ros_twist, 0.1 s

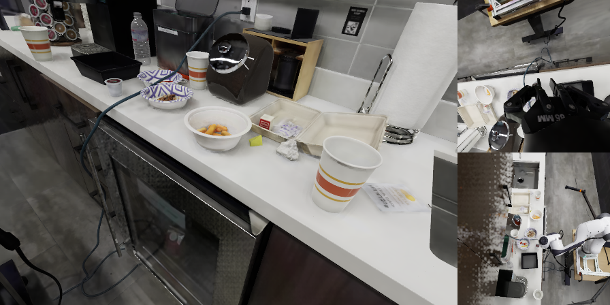R 453 71 209, -11 -22 -97, 17 96 -23, 30. Camera 207 -687 304, 66 48 -58, 64 -76 10

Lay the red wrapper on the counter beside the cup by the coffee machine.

twist: {linear: {x: 0.131, y: -0.039, z: -0.056}, angular: {x: -0.10, y: -0.04, z: -0.01}}
gripper: {position: 0.030}
